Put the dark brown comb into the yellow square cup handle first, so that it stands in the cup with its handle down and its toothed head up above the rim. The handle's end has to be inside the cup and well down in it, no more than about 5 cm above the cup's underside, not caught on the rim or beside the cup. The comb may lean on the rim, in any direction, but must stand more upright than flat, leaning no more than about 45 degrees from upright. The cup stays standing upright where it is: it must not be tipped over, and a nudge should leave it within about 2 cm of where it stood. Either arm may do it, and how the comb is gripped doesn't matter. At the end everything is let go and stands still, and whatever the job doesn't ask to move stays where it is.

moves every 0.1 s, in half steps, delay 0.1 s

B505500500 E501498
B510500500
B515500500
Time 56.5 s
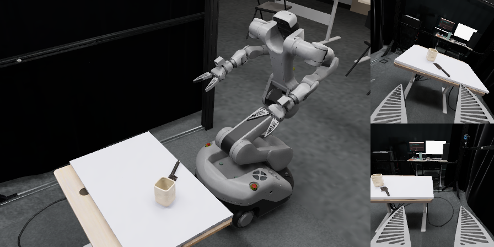C534 R521768742421536450446499584119e670728812 L591771633421537450439467572120e720726734 E500530

B519500500
B521500500
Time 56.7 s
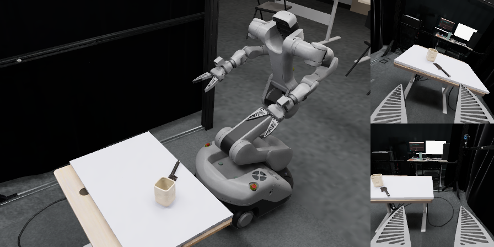C534 R520768742421536450446499584119e669728811 L590771633421537451439467572120e719726733 E500530

B522500500
B522500500
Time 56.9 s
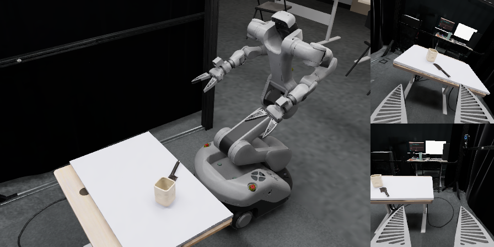C534 R518767740421536450446499584119e666728810 L588771631421537451439467572120e717726732 E500530

B522500500
B522500500
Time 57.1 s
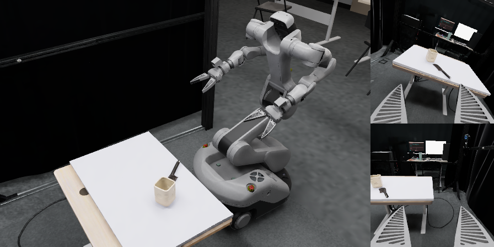C534 R516767739421536450446499584119e664728808 L586771630421537450439467572120e715726730 E500530

B522500500
B522500500
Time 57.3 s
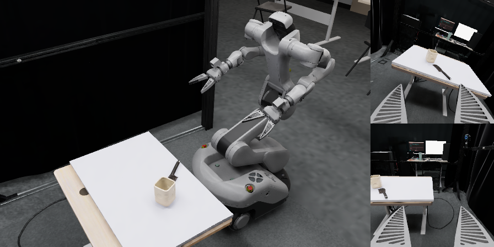C534 R514767738421536450446499584119e662728807 L584771629421537450439467572120e713726729 E500530

B522500500
B522500500
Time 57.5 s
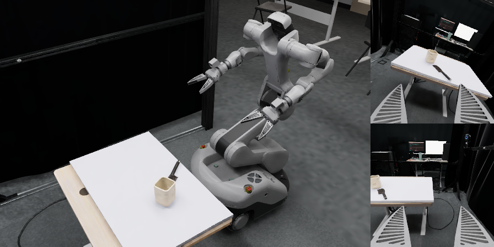C534 R511767736421536450446499584119e660728806 L581771627421537450439467572120e711726728 E500530

B522500500
B522500500
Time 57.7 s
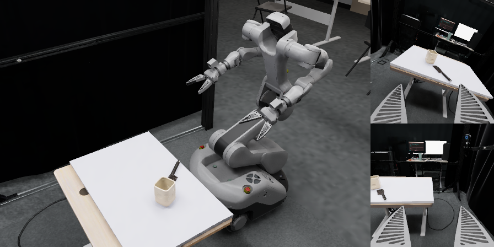C534 R510767735421536450446499584119e658728805 L580771626421537450439467572120e709726727 E500530

B523500500
B523500500
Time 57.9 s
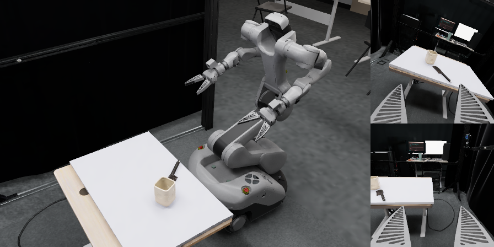C534 R507767733421536450446499584119e656728803 L577771624421537450439467572120e706726725 E500530

B523500500
B522500500
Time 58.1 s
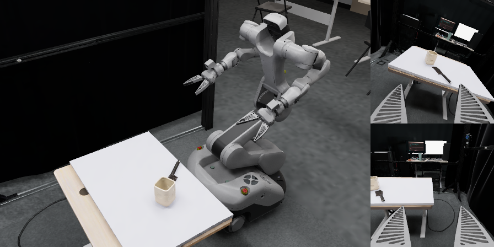C534 R505767732421536450446499584119e653728802 L575771623421537450439467572120e704726724 E500530

B522500500
B522500500
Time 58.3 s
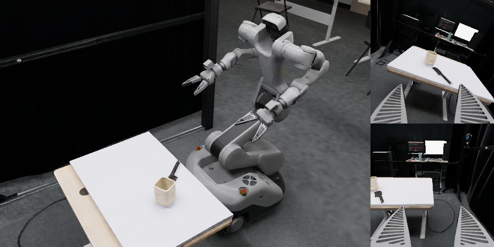C534 R503767731421536450446499584119e652728801 L573771622421537450439467572120e702726723 E500530

B522500500
B522500500
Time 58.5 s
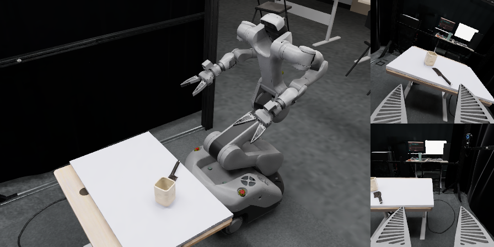C534 R501767729421536450446499584119e649728799 L571771620421537450439467572120e700726721 E500530

B522500500
B522500500
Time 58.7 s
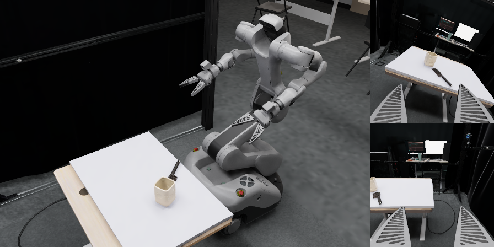C534 R499767728421536450446499584119e647728798 L569771619421537450439467572120e698726720 E500530

B522500500
B523500500
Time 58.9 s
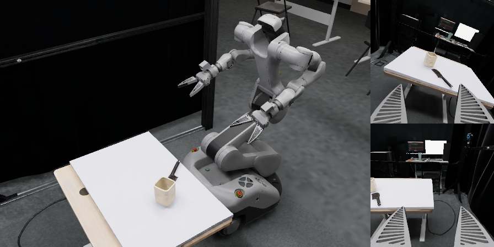C534 R497767727421536450446499584119e645728797 L567771618421537450439467572120e696726719 E500530

B523500500
B523500500
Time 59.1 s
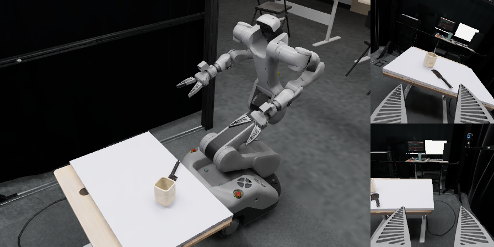C534 R494767725421536450446499584119e643728795 L564771616421537450439467572120e693726717 E500530

B522500500
B522500500
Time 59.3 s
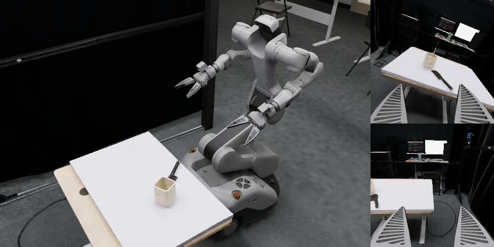C534 R492767724421536450446499584119e641728794 L562771615421537450439467572120e691726716 E500530

B522500500
B522500500
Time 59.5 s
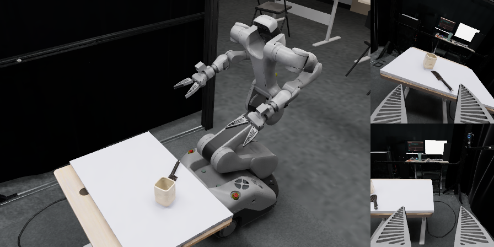C534 R491767723421536450446499584119e639728793 L561771614421537450439467572120e690726715 E500530

B522500500
B522500500
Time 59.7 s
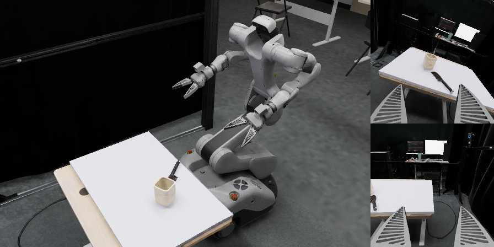C534 R488767721421536450446499584119e636728791 L558771612421537450439467572120e687726713 E500530

B522500500
B522500500
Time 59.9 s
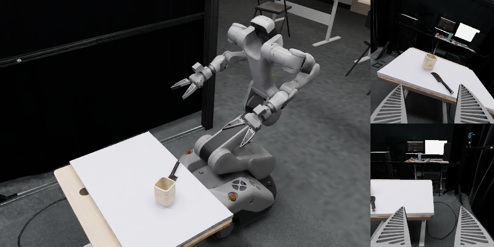C534 R486767720421536450446499584119e634728790 L556771611421537450439467572120e685726712 E500530

B523500500
B523500500
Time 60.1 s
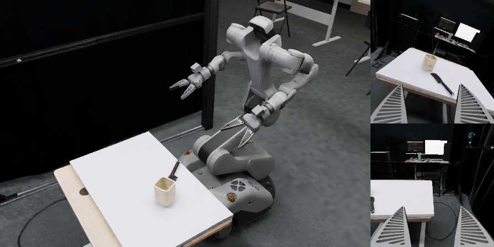C534 R484767719421536450446499584119e632728788 L554771610421537450439467572120e683726710 E500530

B523500500
B522500500
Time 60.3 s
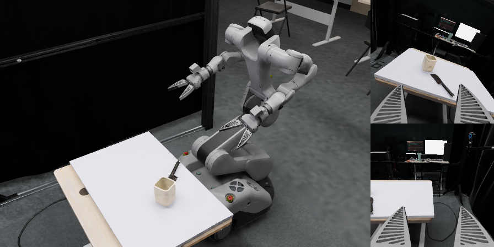C534 R481767717421536450446499584119e630728787 L552771608421537450439467572120e681726709 E500530

B522500500
B522500500
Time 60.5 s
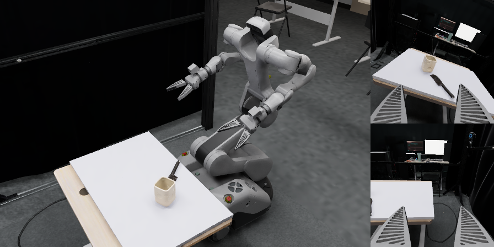C534 R479767716421536450446499584119e628728786 L549771607421537450439467572120e678726707 E500530

B522500500
B522500500
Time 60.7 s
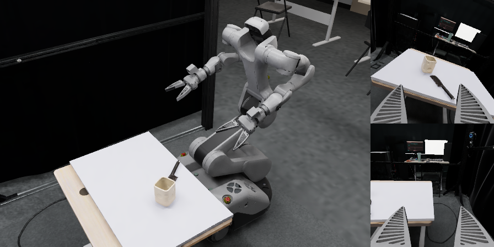C534 R477767714421536450446499584119e626728784 L547771606421537450439467572120e676726706 E500530

B522500500
B522500500
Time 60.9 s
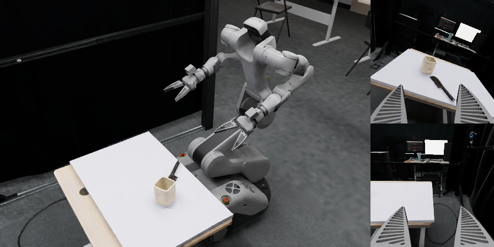C534 R475767713421536450446499584119e624728783 L545771604421537450439467572120e674726705 E500530

B522500500
B522500500
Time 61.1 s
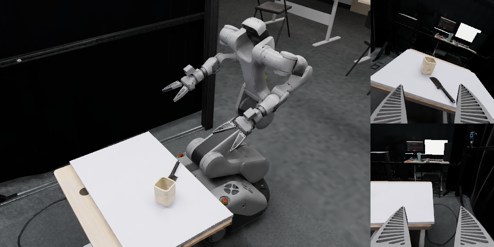C534 R473767712421536450446499584119e621728782 L543771603421537450439467572120e672726703 E500530

B523500500
B523500500
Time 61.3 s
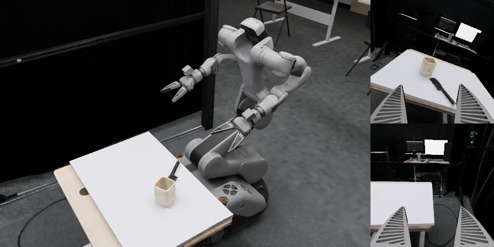C534 R471767711421536450446499584119e620728781 L541771602421537450439467572120e671726702 E500530

B523500500
B522500500
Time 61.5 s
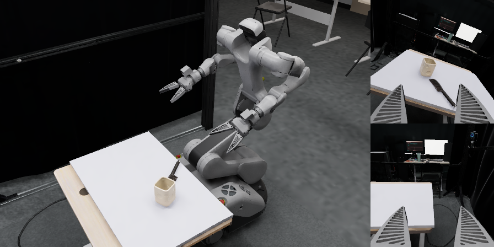C534 R469767709421536450446499584119e618728779 L539771601421537450439467572120e668726701 E500530

B522500500
B522500500
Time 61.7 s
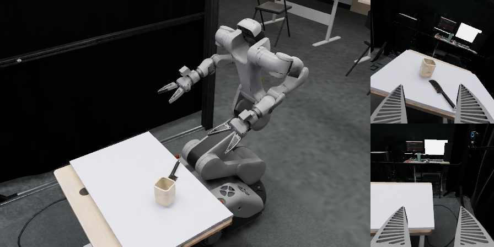C534 R467767708421536450446499584119e615728778 L537771599421537450439467572120e666726700 E500530

B522500500
B522500500
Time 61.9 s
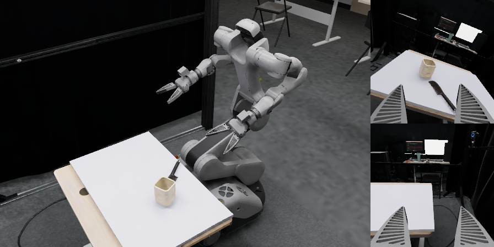C534 R464767706421536450446499584119e613728776 L534771598421537450439467572120e664726698 E500530

B517500500
B513500500
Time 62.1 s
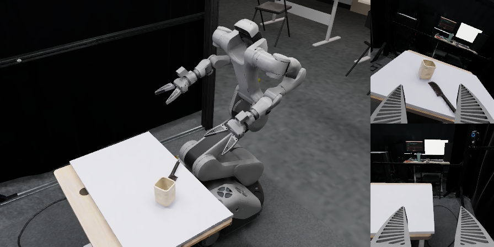C534 R462767705421536450446499584119e611728775 L532771596421537450439467572120e662726697 E500530

B508500500
hold
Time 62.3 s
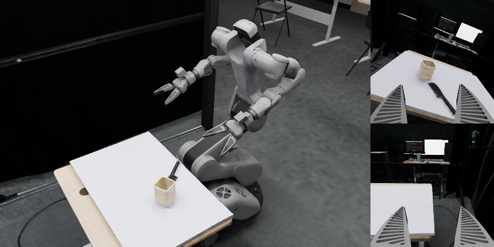C534 R461767704421536450446499584119e610728774 L531771596421537450439467572120e661726696 E500530

hold
hold
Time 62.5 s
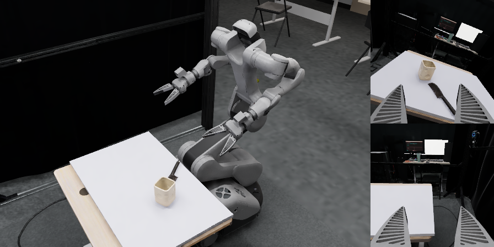C534 R461767704421536450446499584119e610728774 L531771596421537450439467572120e660726696 E500530

hold
L490500501497508498460
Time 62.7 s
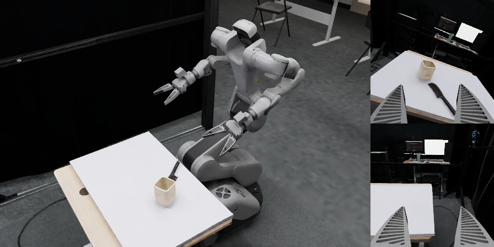C534 R461767704421536450446499584119e609728774 L531771595421537450439467572120e660727696 E500530

L482502503494516494460
L468502506489526491480e534538413
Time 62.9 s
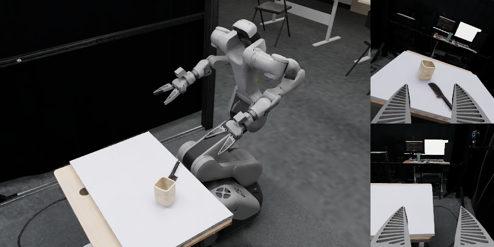C534 R461767704421536450446499584119e609728774 L530772595420538454442470576074e662729692 E500530

L461498506485532490500e538542387
L460502508484536488500
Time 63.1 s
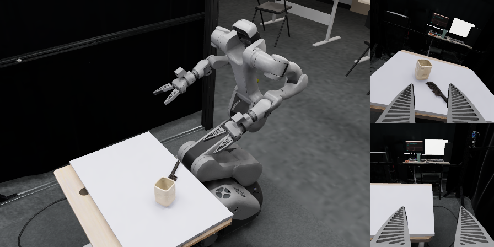C534 R461767704421536450446499584119e609728774 L527772596417539460449476583078e665733683 E500530

L459504509486536489500
L460504508483534489500
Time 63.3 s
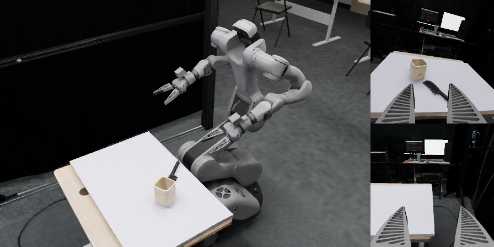C534 R461767704421536450446499584119e609728774 L524773596414541469459483590078e666736672 E500530

L461504506483534489500
L466508505484536488500
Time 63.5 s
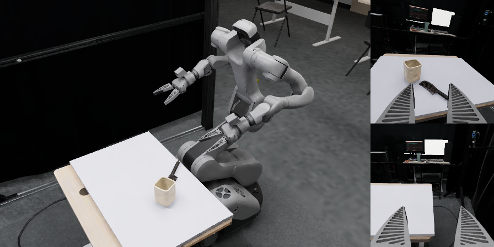C534 R461767704421536450446499584119e609728774 L520773597412542477469489595078e666739662 E500530

L466508505484536488500
L466508505484534488500
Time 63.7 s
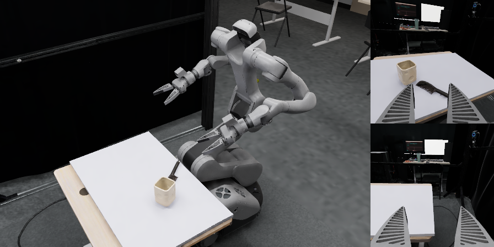C534 R461767704421536450446499584119e609728774 L517774598412545486481495598078e666741651 E500530

L467508503484534488500
L471508501482534487500e482476378
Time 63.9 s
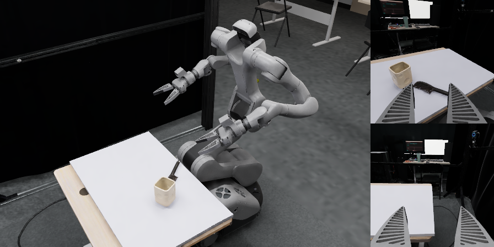C534 R461767704421536450446499584119e609728774 L514776599413548494493501600078e664740639 E500530

L472508499482534487500e478468382
L471510501482536487500
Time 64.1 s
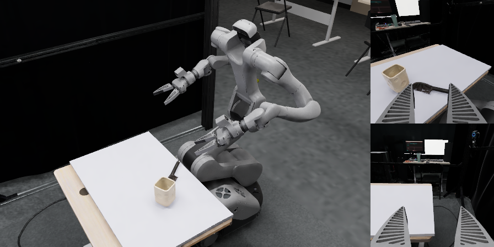C534 R461767704421536450446499584119e609728774 L512777599415553501505506600078e662738628 E500530

L469508500483536489500
L471508498481534488500
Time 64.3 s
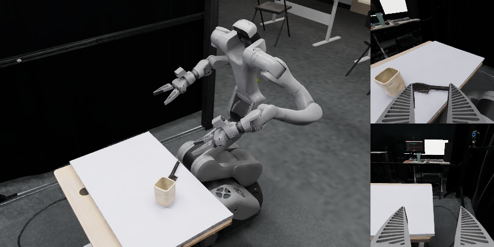C534 R461767704421536450446499584119e609728774 L509778600418556509518511598078e659734618 E500530

L472508496481534488500
L472508496481534488500
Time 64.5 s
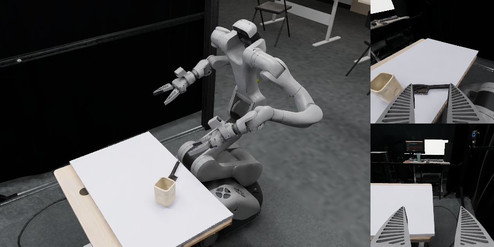C534 R461767704421536450446499584119e609728774 L507780600421559514528514595078e656731611 E500530

L473508495481534488500
L472508492481534488500
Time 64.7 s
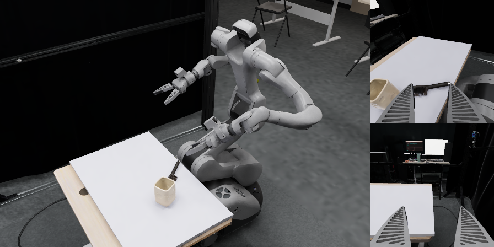C534 R461767704421536450446499584119e609728774 L504782601427565522543518589078e649725600 E500530

L471506489480534490500
L472504487480532490500
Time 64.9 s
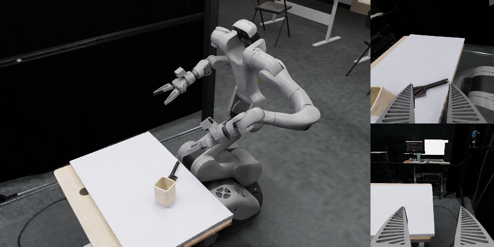C534 R461767704421536450446499584119e609728774 L502784602433569528554520582078e643719593 E500530

L471504486480532490500
L469500485479534492500
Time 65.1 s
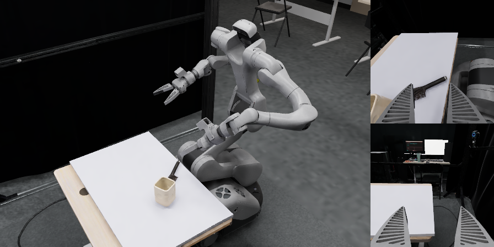C534 R461767704421536450446499584119e609728774 L501786603438573531562521576078e637715589 E500530

L466494479478534493500
L463490477480532494500e421492464
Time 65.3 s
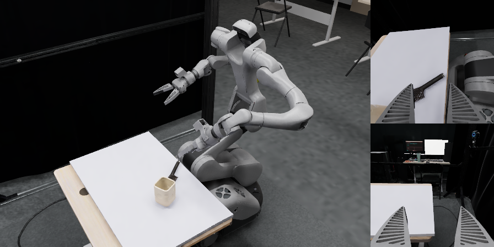C534 R461767704421536450446499584119e609728774 L500790604449578535575521563078e628711583 E500530

L457484478480532494500e419506470
L455486488482532495500
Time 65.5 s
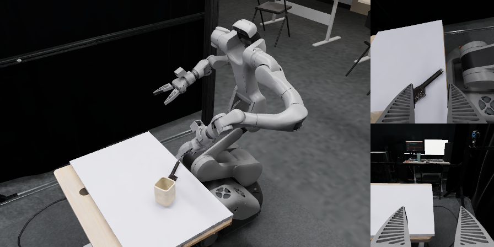C534 R461767704421536450446499584119e609728774 L499792602454582535581521555078e622711581 E500530

L454486490483532497500
L458494495484534495500
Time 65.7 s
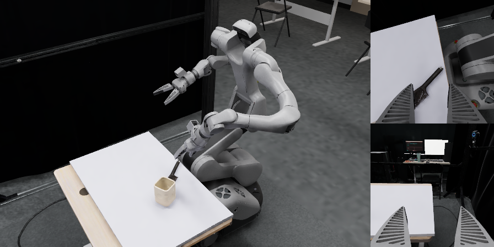C534 R461767704421536450446499584119e609728774 L495793602463586535589521541078e611713578 E500530

L462498497485534493500e411472480
L463500498485532493500e410440478
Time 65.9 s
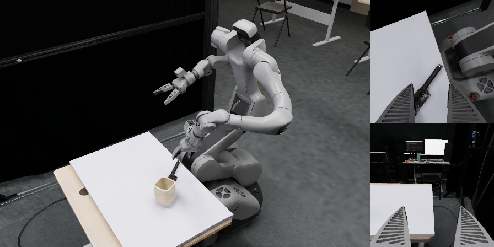C534 R461767704421536450446499584119e609728774 L494796604473589536594518528078e603711577 E500530

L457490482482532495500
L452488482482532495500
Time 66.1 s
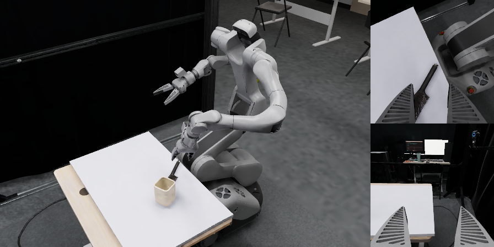C534 R461767704421536450446499584119e609728774 L493798603479591535597515519078e596707575 E500530

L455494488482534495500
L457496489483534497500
